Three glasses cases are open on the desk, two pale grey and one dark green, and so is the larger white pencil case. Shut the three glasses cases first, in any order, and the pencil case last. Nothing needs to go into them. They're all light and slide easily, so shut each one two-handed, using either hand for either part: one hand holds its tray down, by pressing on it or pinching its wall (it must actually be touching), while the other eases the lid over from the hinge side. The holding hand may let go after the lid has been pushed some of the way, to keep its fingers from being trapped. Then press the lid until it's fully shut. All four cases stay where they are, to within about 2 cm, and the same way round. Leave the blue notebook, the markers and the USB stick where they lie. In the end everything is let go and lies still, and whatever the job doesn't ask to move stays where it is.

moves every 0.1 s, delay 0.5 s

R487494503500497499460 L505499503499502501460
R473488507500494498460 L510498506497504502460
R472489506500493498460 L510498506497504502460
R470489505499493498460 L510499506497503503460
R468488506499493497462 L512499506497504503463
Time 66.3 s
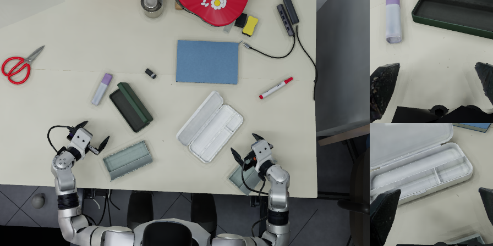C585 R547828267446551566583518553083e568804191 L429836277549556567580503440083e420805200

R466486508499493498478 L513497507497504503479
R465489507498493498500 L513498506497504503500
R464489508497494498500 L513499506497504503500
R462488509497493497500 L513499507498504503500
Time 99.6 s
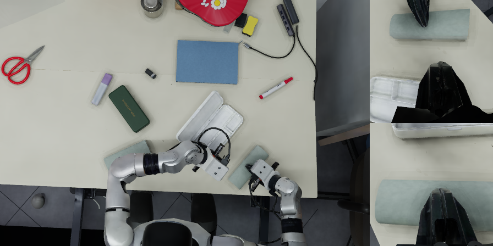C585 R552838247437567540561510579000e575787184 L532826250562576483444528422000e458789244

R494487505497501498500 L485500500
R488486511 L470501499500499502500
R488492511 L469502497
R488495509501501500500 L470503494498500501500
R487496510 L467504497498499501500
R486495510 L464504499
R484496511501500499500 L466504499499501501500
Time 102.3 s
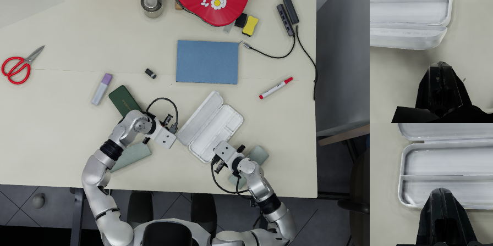C585 R525838261442571539562508578000e572796202 L492832272556580482446520418000e439788240

R495500504503499499500 L503502503
R496499504 L501502502
R497499503 L499502500
R497498503 L499503499
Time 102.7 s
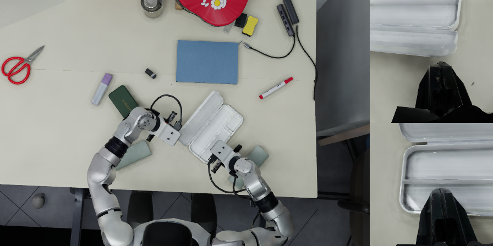C585 R523839261442572539562508578000e571797203 L495831274556581482446519418000e443788241

R498497503 L499502499
R498497503 L499502499
R498498503 L499502499
R499498502
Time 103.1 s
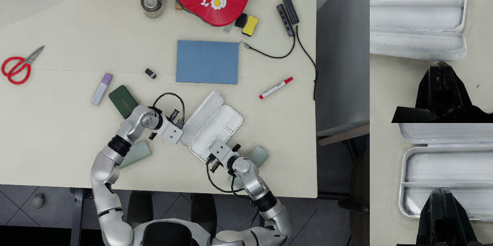C585 R522840261442572539562508578000e570798204 L497831275556581481446519418000e445788242

hold
hold
hold
R501503501 L501499500
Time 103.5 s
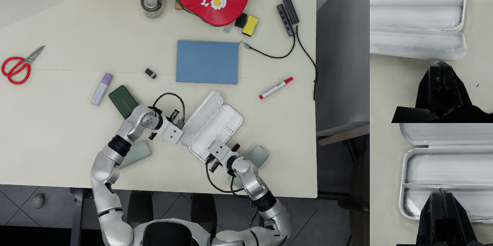C585 R521840262442571539562507579000e570798204 L496831275555581481446518418000e445788242

R501506501 L502499500
R501508501 L502499500
R501509501 L503499499
R501510500 L502499500
R501510499 L503498499
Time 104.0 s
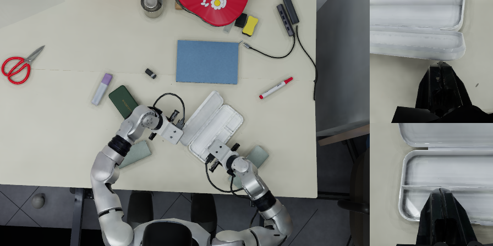C585 R521839262442571540561506579000e570798204 L496831275555581481445518418000e445788242

R500510498 L502499500
R500510498
R500510497
R502510496
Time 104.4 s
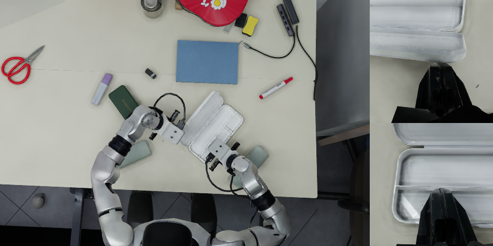C585 R521841263443571541562504579000e569799204 L497831275555581481445518418000e445788242

R500500500500500500500 L500500500
R500500500500500500500
hold
hold
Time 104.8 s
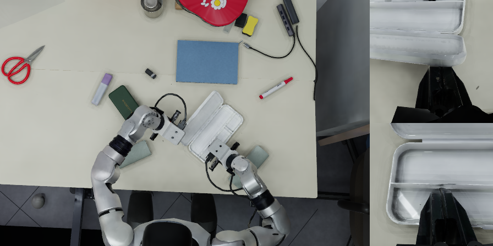C585 R521844263442571541561504579000e569800204 L497831274555581481445518418000e445787243

R500502498 L509492492
R501504497 L519483484
R501504497 L518485485
R502504498 L520489483
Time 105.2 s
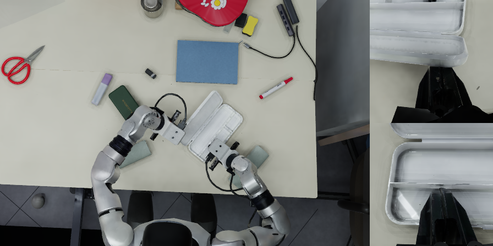C585 R521844264442570541561504579000e569800204 L497831275555581481445518418000e445787243

R502504498 L522492481
R501502499 L521493482499501500500
R501499500 L516497486
R503489498 L508499493
